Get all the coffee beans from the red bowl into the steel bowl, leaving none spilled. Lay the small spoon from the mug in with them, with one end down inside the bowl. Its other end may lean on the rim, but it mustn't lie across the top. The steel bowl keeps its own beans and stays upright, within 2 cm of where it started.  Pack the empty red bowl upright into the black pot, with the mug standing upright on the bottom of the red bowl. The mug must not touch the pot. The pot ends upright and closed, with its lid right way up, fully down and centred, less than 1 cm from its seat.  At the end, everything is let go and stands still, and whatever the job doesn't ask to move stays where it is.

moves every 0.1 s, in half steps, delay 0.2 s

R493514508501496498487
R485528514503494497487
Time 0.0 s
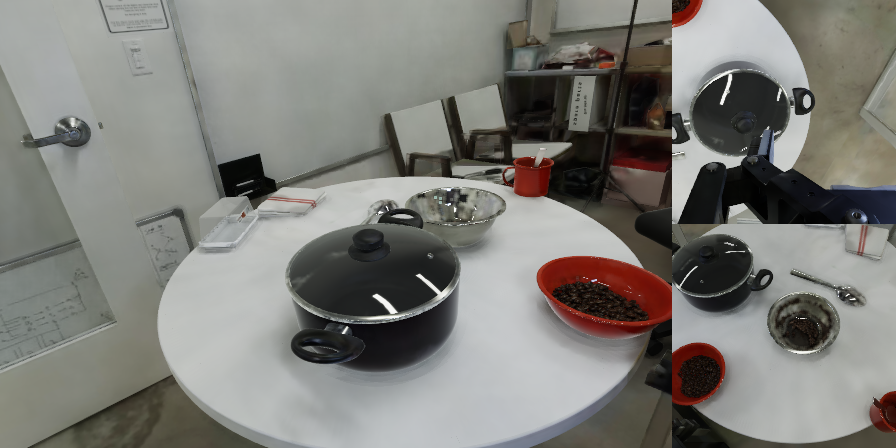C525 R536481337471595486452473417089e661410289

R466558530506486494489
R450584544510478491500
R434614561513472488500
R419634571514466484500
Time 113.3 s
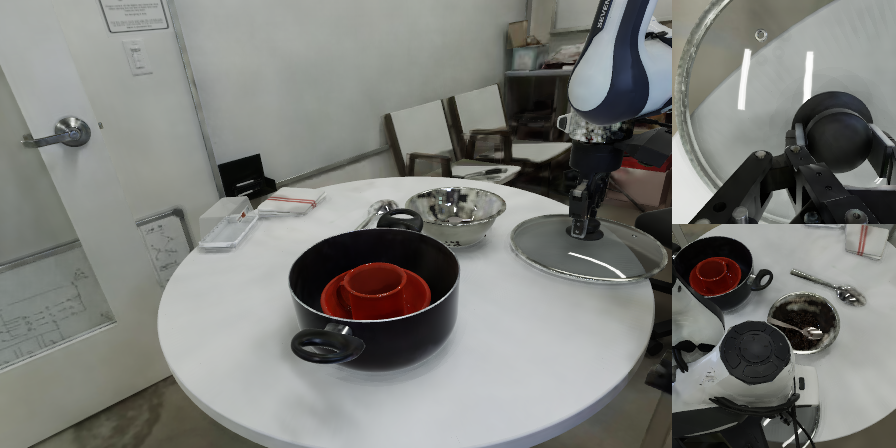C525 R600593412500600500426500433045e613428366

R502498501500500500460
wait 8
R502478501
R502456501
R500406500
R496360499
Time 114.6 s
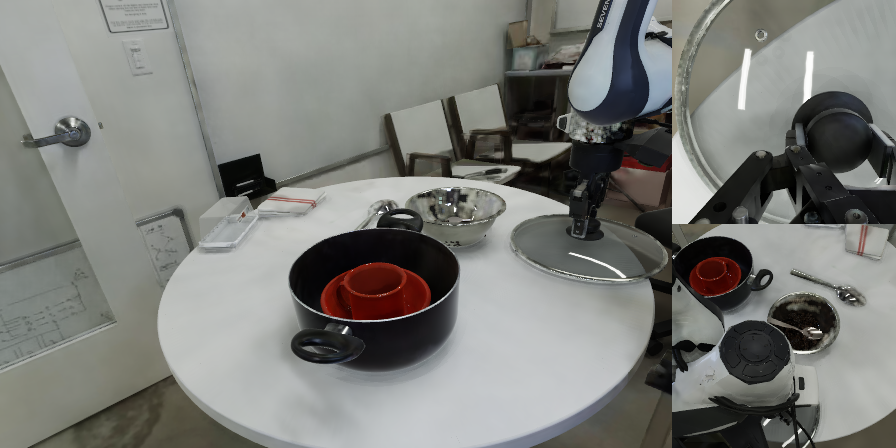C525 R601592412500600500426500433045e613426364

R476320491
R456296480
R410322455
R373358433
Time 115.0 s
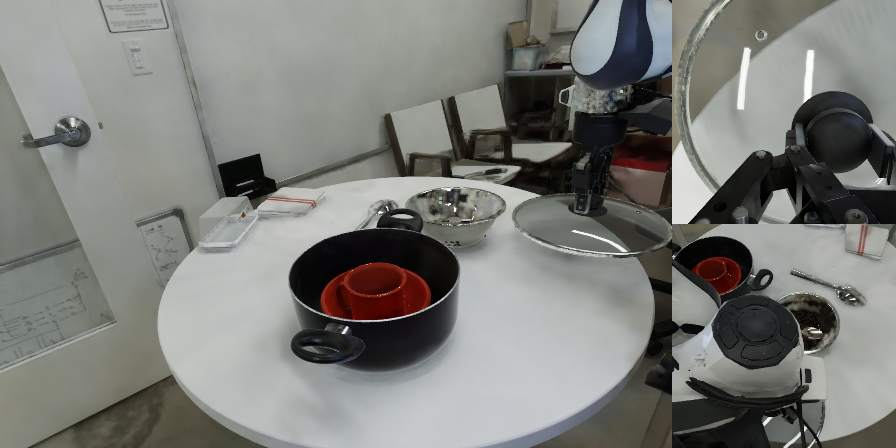C525 R599574413500600499426499432045e615417352

R344404419
R332440417
R328462424
R327474430
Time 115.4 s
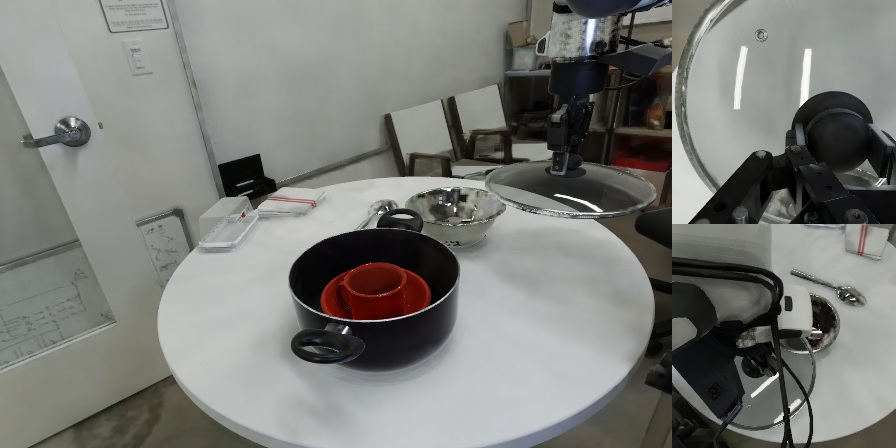C525 R578557403499600500427499432045e615408335

R327480438
R322482445
R318488452
R313496452
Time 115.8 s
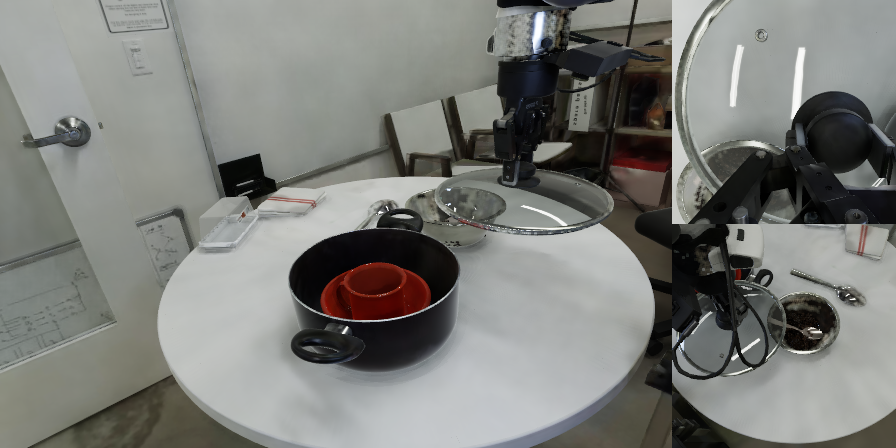C525 R553555390498600500427499432045e609408331

R309502453
R307504452
R311508454
R318508456
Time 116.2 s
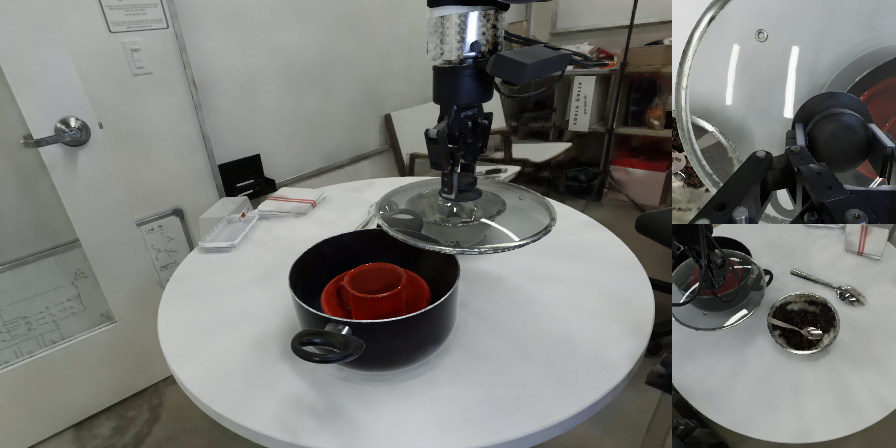C525 R527553379498600500427498432045e601410331

R353516471
R385522484
R428520500
R456514510501504496490
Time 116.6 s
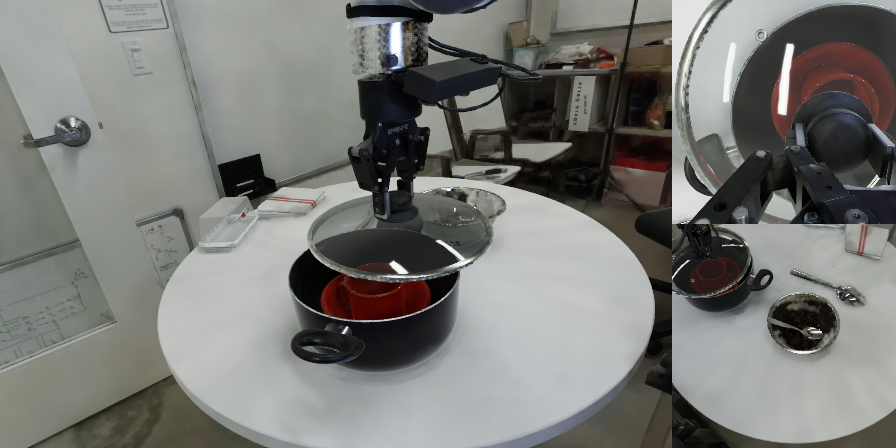C525 R505555371498600499427498432045e591415333

R474506514
R481498512
R483494513
R483494511
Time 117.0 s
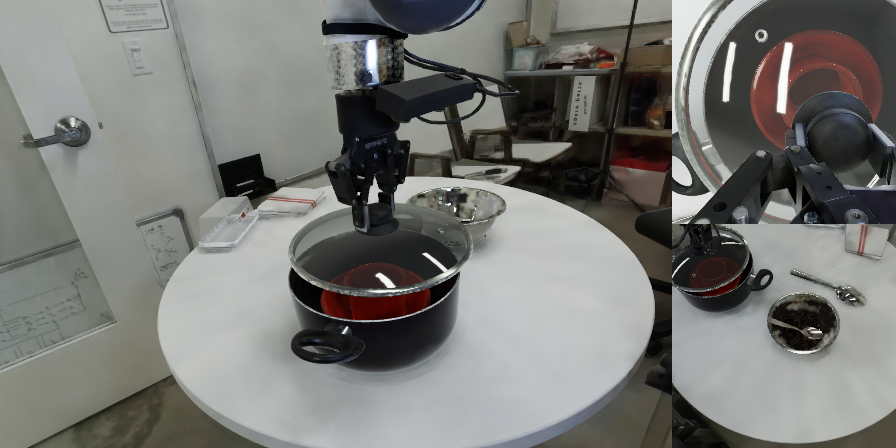C525 R502557371498600499427498432045e587418334

R484496509
R488500504
R494504500
R497504497
